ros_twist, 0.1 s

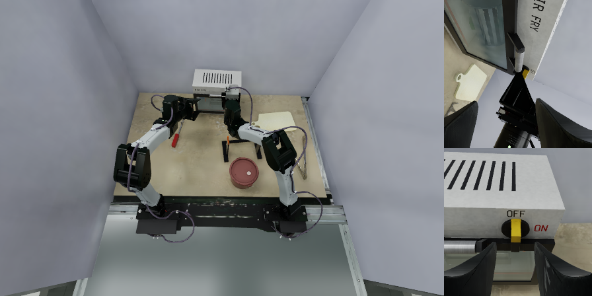R 559 -35 219, 100 -4 1, -4 -100 3, 38. L 480 132 232, 84 -38 -39, 41 -2 91, 60. Camera -156 20 979, 47 -1 -88, 1 -100 2

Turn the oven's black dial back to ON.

right_twist: {linear: {x: 0.024, y: 0.000, z: 0.002}, angular: {x: 0.00, y: 0.00, z: 0.00}}
right_gripper: {position: 0.038}
left_twist: {linear: {x: 0.000, y: 0.000, z: 0.000}, angular: {x: 0.00, y: 0.00, z: 0.00}}
left_gripper: {position: 0.060}
